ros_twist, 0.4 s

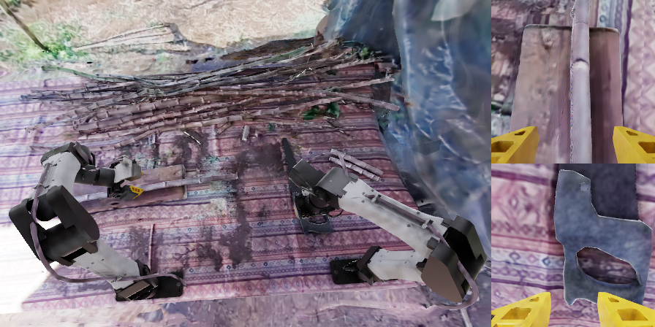R 184 -168 78, 1 3 -100, 15 -99 -3, 32. L 313 363 82, 8 -66 -75, -99 -13 1, 51. Camera 4 36 872, 41 -3 -91, -7 -100 0

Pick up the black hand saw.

right_twist: {linear: {x: -0.021, y: 0.009, z: -0.075}, angular: {x: 0.00, y: 0.00, z: -0.02}}
right_gripper: {position: 0.031}
left_twist: {linear: {x: -0.006, y: -0.049, z: -0.045}, angular: {x: 0.00, y: 0.01, z: 0.00}}
left_gripper: {position: 0.050}
